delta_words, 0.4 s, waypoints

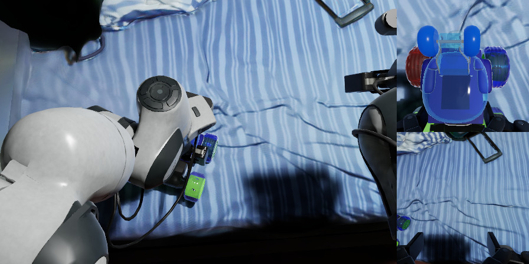R 303 719 430, -7 89 45, 100 3 9, 90. L -48 1021 420, 4 99 10, 95 0 -31, 75. Camera 1095, 0 90 43, 100 0 0

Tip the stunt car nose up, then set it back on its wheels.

R right 0 L right 10 down 8 away 15 tipaway 2 cw 1 close 40
